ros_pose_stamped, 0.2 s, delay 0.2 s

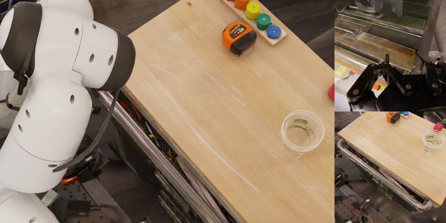R 302 258 -69, 64 -38 -67, 7 89 -44, 60. Camera 73 -373 1231, 26 34 -90, 80 -61 0
pose: {position: {x: 0.3016, y: 0.2585, z: -0.0693}, orientation: {x: -0.046, y: 0.911, z: -0.225, w: 0.342}}
gripper: {position: 0.0604}

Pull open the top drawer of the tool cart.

pose: {position: {x: 0.3131, y: 0.3094, z: -0.0952}, orientation: {x: 0.002, y: 0.924, z: -0.166, w: 0.345}}
gripper: {position: 0.0602}
